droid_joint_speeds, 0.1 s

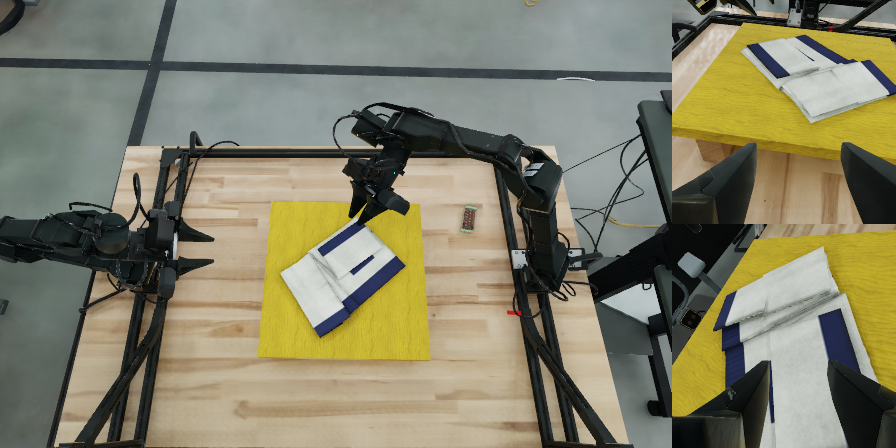R joints -31 118 100 -63 -58 -43, 91 -29 199, -68 51 -53, 74 46 -49, 31. L joints -10 8 27 -44 -14 -10, 9 277 218, 9 -91 -40, -99 -12 6, 44. Camera -306 15 1041, 41 0 -91, 0 -100 0

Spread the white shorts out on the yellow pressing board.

[0.09, -0.21, -0.18, 0.02, 0.21, -0.14, 0.59, 0.38, 0.09, 0.16, -0.21, 0.30, 0.12, 0.45]
